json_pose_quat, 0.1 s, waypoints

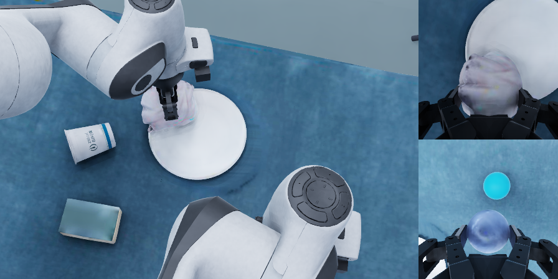R 302 -108 155, 0 1 -100, -100 -2 0, 58. L 573 141 79, 0 0 -100, -94 -34 0, 73. Camera 141 -24 1003, 36 7 -93, 18 -98 0
{"right": {"position": [0.302, -0.108, 0.155], "rotation": [0.005, -0.713, 0.702, 0.004], "gripper": 0.058}, "left": {"position": [0.573, 0.141, 0.079], "rotation": [0.001, -0.820, 0.572, -0.001], "gripper": 0.073}}

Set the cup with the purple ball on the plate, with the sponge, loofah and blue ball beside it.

{"right": {"position": [0.299, -0.100, 0.163], "rotation": [0.002, -0.707, 0.707, 0.002], "gripper": 0.018}, "left": {"position": [0.571, 0.142, 0.079], "rotation": [0.000, -0.821, 0.571, 0.001], "gripper": 0.033}}
